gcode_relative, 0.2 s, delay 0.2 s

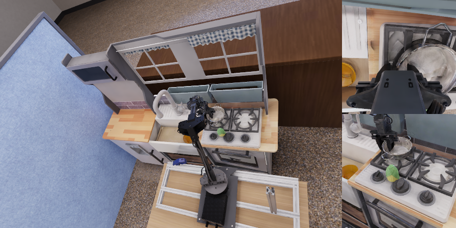R 351 107 35, 1 -14 -99, 12 -98 14, 27. Camera -202 -259 966, 45 49 -75, 27 -87 -41

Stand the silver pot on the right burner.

G91 G1 X0.0 Y0.0 Z0.0 A-0.3 B0.5 C-0.1 S22.7
